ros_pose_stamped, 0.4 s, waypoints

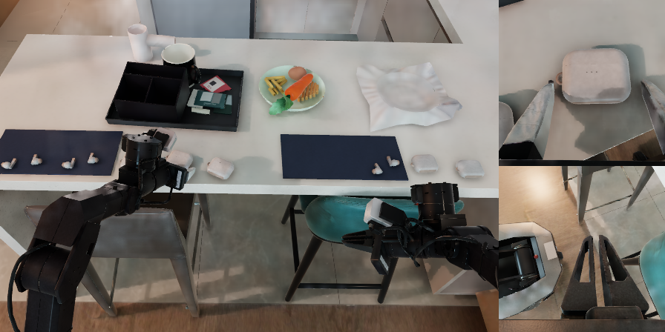R 357 -178 68, 24 78 -58, 96 -29 0, 8. L 565 212 12, 78 -25 -58, -31 -95 0, 79. Camera 5 15 751, 61 2 -79, 6 -100 2
right_pose: {position: {x: 0.3567, y: -0.1776, z: 0.0683}, orientation: {x: -0.713, y: -0.530, z: -0.370, w: 0.272}}
right_gripper: {position: 0.0076}
left_pose: {position: {x: 0.5645, y: 0.2117, z: 0.0121}, orientation: {x: 0.877, y: -0.140, z: 0.453, w: 0.071}}
left_gripper: {position: 0.0786}

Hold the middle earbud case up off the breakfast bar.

right_pose: {position: {x: 0.3567, y: -0.1776, z: 0.0683}, orientation: {x: -0.713, y: -0.530, z: -0.370, w: 0.271}}
left_pose: {position: {x: 0.5447, y: 0.2091, z: 0.0517}, orientation: {x: 0.878, y: -0.144, z: 0.450, w: 0.072}}
left_gripper: {position: 0.0800}
